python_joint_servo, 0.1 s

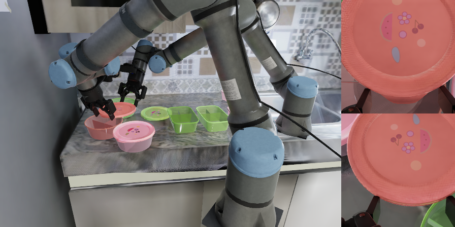R joints -60 -131 -80 -47 123 -68, 657 79 85, -11 56 -82, 98 18 -1, 74. L joints -74 -113 -100 -59 66 95, 627 239 90, 7 -39 -92, -98 -18 0, 75. Camera -108 779 492, 54 -74 -41, -80 -59 0
right.servo_j([-1.056, -2.282, -1.396, -0.816, 2.143, -1.188])
right.gripper.move(0.074)
left.servo_j([-1.288, -1.975, -1.748, -1.034, 1.155, 1.666])
left.gripper.move(0.075)

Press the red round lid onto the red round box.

right.servo_j([-1.025, -2.350, -1.308, -0.799, 2.173, -1.141])
left.servo_j([-1.229, -2.011, -1.700, -1.076, 1.141, 1.732])
left.gripper.move(0.076)
